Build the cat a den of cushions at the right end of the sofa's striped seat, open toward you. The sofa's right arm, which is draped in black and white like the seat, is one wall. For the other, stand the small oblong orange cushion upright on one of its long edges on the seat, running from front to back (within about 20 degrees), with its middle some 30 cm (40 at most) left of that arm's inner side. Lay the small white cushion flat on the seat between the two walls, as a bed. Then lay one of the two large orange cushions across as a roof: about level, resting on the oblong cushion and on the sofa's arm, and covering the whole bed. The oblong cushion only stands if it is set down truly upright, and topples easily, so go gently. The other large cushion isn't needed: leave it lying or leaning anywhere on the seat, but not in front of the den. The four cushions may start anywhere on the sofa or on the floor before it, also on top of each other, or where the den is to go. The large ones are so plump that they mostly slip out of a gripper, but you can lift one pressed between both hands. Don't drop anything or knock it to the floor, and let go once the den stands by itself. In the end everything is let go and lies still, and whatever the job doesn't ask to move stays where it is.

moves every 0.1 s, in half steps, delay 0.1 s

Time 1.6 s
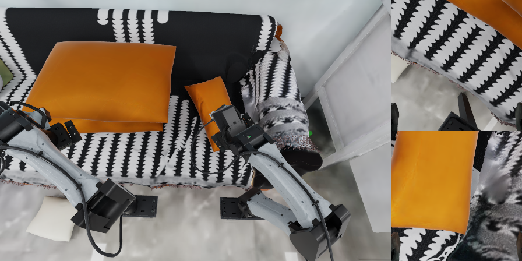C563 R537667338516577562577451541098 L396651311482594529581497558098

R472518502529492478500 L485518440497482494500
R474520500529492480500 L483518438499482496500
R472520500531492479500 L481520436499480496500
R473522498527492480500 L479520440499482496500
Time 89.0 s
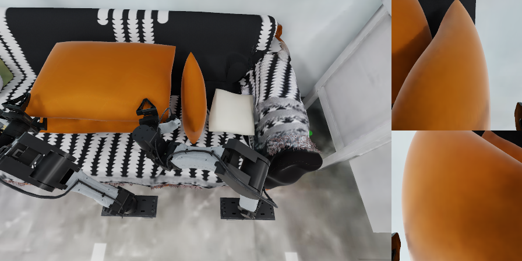C563 R460662356477515596505599486098 L355657358517507598504400507097

hold
hold
hold
hold
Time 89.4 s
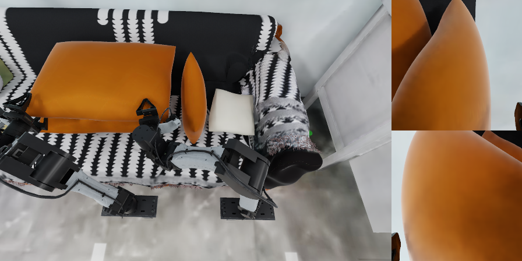C563 R460662356477515596505599486098 L356657358518507598504400507097

R502500500500500500460 L498500498500498500460
R502500500500500500460 L498500498500498500460
R502500500500500500460 L498500500500500500460
R502502500500500498460 L498498498500498500460
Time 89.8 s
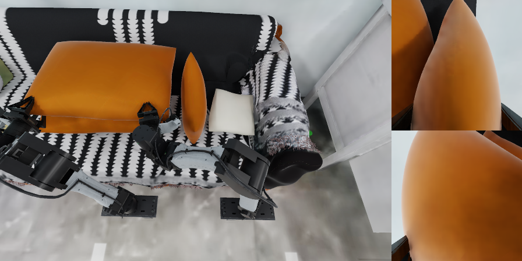C563 R460662356477515596505599486072 L356658358518507598504400507065

R502502500500500498460 L498498498500498502460
R502502500500500500460 L498498498500498502460
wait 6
R502480500 L498476498
R502458500 L498454498
R502426500 L498422500
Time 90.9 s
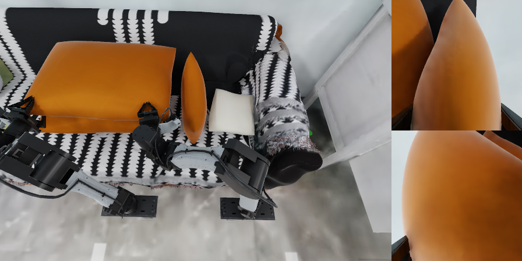C563 R460661356477515596505599486072 L356658358518508598504400507065

R502394500 L500392500
R504372497 L502364498
R509360495 L507346495
R513386494 L511368494505500505490
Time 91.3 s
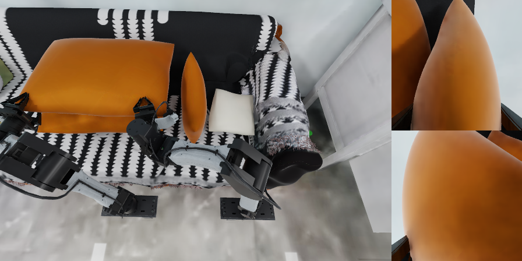C563 R458651357477516596506599485072 L354649359518509598502400509065

R515418494 L513402494505500505490
R515446494 L513432494
R513456494 L512442496505502503490
R513456494 L512442496505502503490
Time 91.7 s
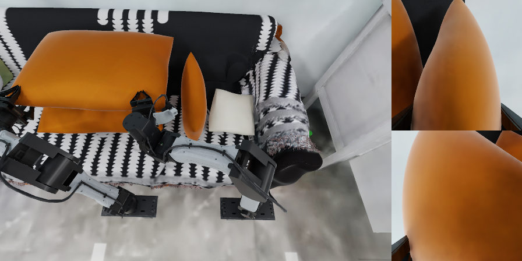C563 R459646357477516596506599485072 L354644359517509598502400509065

R513458494 L512440496505502505490
R512462496 L511442494505500507490
R508472497 L510448497505500507490
R504486499 L506468497505500505490
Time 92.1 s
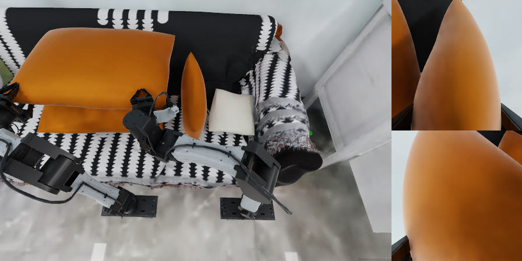C563 R460641356476515596505599485071 L356638358518508598502400508065

L500490498
R498508502
R498508502 L498504500
R498508502 L498504500
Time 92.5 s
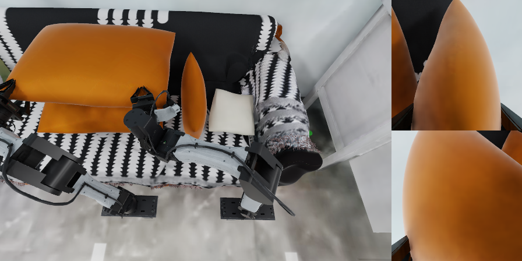C563 R460640356476515596504599486071 L356636358517507598503400507065

R498508502 L498506498
R498508502 L498506498
R498508502 L500508500
R498510502 L500508500
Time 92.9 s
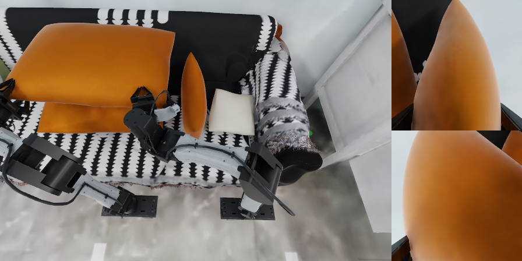C563 R460640356476515596504599486071 L356636358518507598503400507064

R498510502 L500508498
R498510502 L500510498
R498510502 L500510500
R498508502 L500510500
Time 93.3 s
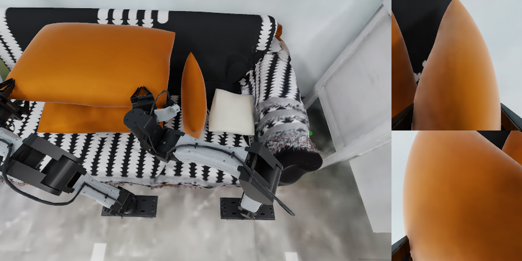C563 R460640356476515596504599486071 L356636358517507598503400506064

R498508502 L500506500
R498506500 L500504500
R498506500
R498504500
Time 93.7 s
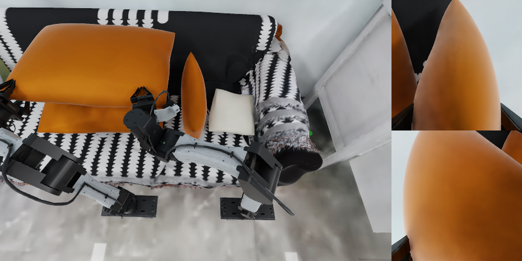C563 R460640356477515596504599486071 L356636358517507598503400507064

hold
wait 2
R523484503500498498490 L525490502
R547466505502496498490 L547476505502500498490
R558458508 L558468508
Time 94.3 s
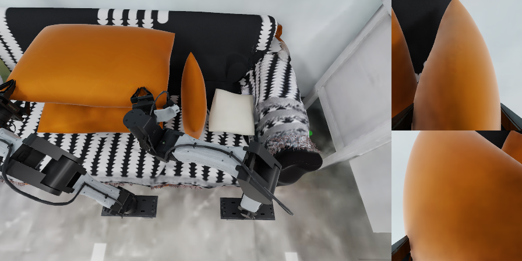C563 R461641357478515596506599486071 L356638358516508598502400507064

R580444508502494500490 L578448509504498499490
R594436508504494501490 L591434511
R590442505504494501490 L586440510
R587448503504494501490 L586446510504498501490
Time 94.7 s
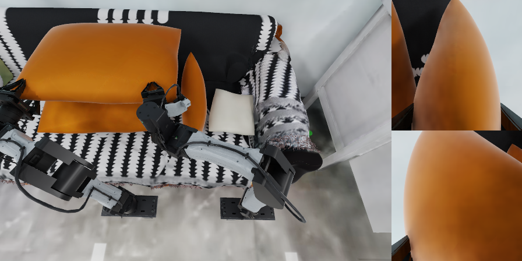C563 R473635360478515596507599486071 L368634359516507598500400507064

R587454503502494502490 L584456510
R581462502502492500490 L578464509504496499490
R585462500502492502490 L582464510
R587464499504492501490 L586464508506496501490
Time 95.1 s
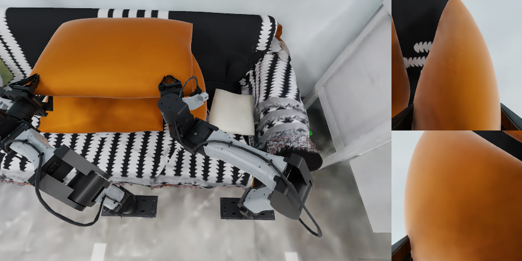C563 R485631362478516596508599486071 L380631360517507598499400508064

R580468496505492503490 L578466509506496501490
R582468494505492503490 L582464508507496503490
R582468494505490503490 L582462506507494503490
R575472491505490503490 L576468505507494503490
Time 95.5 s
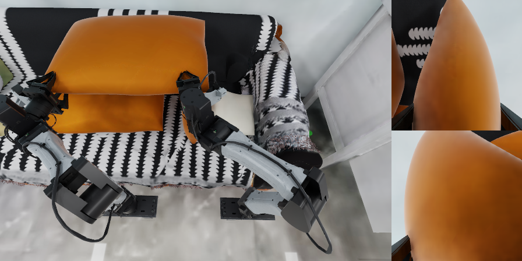C563 R499629364479517596509598485070 L394630362518507598498400508064

R577472489507490503490 L577468503507494503490
R577474487507490505490 L577470503507492503490
R569474486507490505490 L569472502508492503490
R570472482508490503490 L571472502508492503490
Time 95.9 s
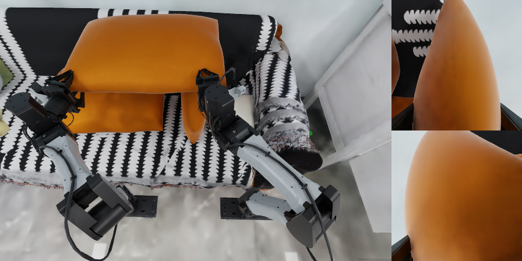C563 R513628365480518596510598484070 L408629363520508598498400509064

R572470479509488505490 L573470499510490503490
R566470478511488504490 L567468500510490503490
R565466474513488504490 L566466496513490504490
R563464473513486506490 L566462496515488504490
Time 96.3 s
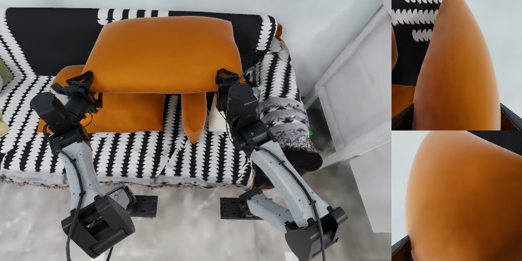C563 R527628365482519597510598483070 L422630363522509597497401510064

R557462473515486506490 L558462496515486504490
R558458469517486506490 L560460493517486504490
R556454466519484505490 L559456491519486503490
R548452467519484505490 L551456490519486503490
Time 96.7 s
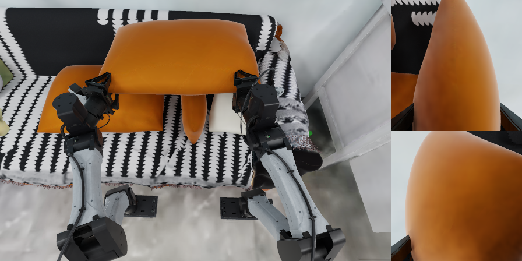C563 R542629364484521596511598481070 L436632363524511597497401512064

R547448463521484505490 L551452488521484503490
R547444461523484505490 L551450488523484503490
R541444460525484504490 L547450487523484503490
R540444458525484504490 L547452487523482503490
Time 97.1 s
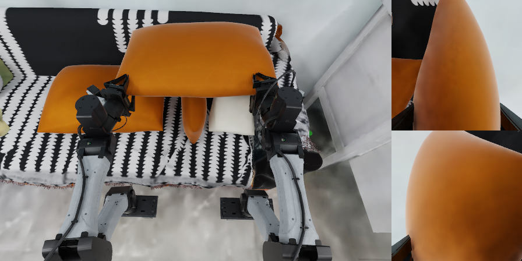C563 R556629361486522597511597480069 L450632361527511596497401512063

R540444456525482504490 L546454485523482503490
R534444459525482504490 L540458486523482503490
R532450457525482502490 L538466486520480501490
R528452457523480503490 L538474486520478499490
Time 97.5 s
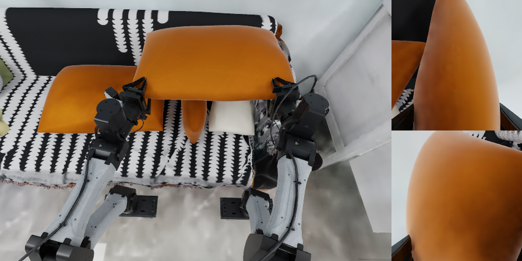C563 R569630357489522597510597479069 L464632359530510595498401511063

R524454460522480501490 L532476487518478499490
R521464465518478501490 L529488490514476500490
R522478471514478502490 L529502492510476501490
R519484475510478501490 L526512496508476499490
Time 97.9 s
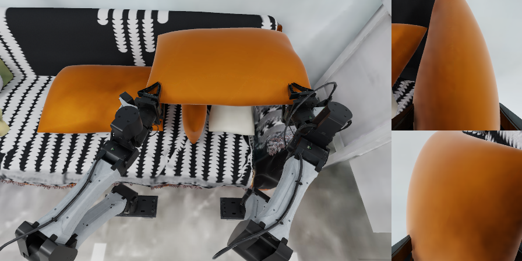C563 R581631352490520598510598481069 L475634354531508595498400509063

R517496477508478501490 L526526496504476499490
R515502478506478501490 L524534497502474498490
R507500479506478501490 L516532498502474500490
R499510482506478501490 L508542501500474500490
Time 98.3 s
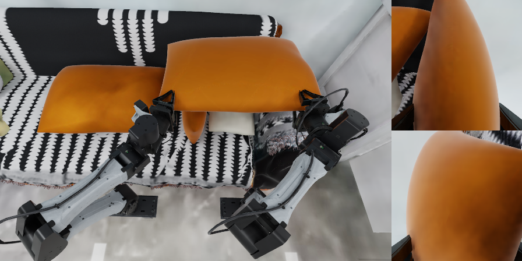C563 R591637350490524597511597478069 L485641351531511594497401512063

R492520487507478503490 L502552502502474500490
R484528488507478503490 L493558505502474500490
R478542491505478505490 L487566508500476502490
R471540492503480508490 L479556509497478505490
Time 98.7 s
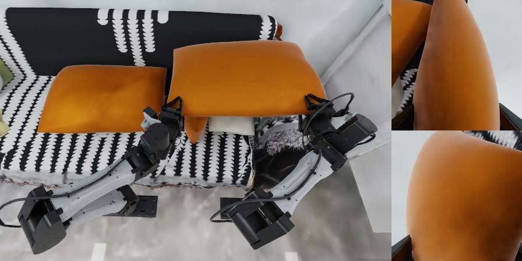C563 R595639349489522597514597480069 L489645350530507595495401509063

R467532493501482508490 L477546511495478505490
R467534493501484508490 L477552509490480503490
R467542493501484508490 L477562509490480503490
R467546493499484506490 L477568509490480503490
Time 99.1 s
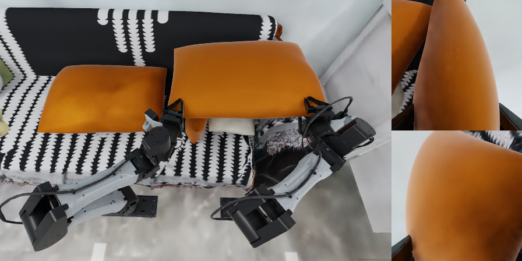C563 R595642348488521597514597481068 L489647350530505595496400506063

R469544492499486506490 L477570509488480502490
R469538494499486506490 L479568509486480500490
R471538492497486507490 L481566509484480500490
R475536494497486507490 L485564508482480501490
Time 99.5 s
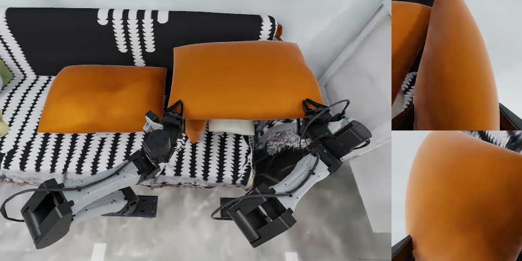C563 R595644349488520597514597482068 L489649350529502596496400503063

R479536493497486508490 L489562508482482501490
R483538492497486508490 L491560507482480503490
R487538492497486508490 L493560509482482503490
R485544492496486511490 L493558509481482505490
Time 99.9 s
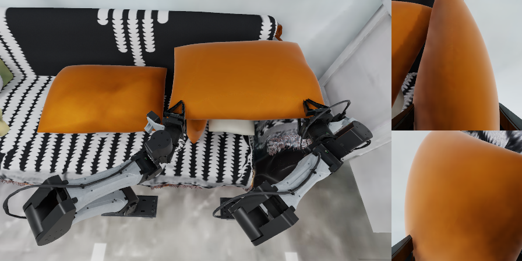C563 R596645349487519597514597482068 L491649350528502596497400503063

R482544490496486513490 L491556509481482507490
R480544491496486513490 L491554509481482507490
R476544491498488512490 L489554510481482507490
R475546492498488514490 L487552510481482507490
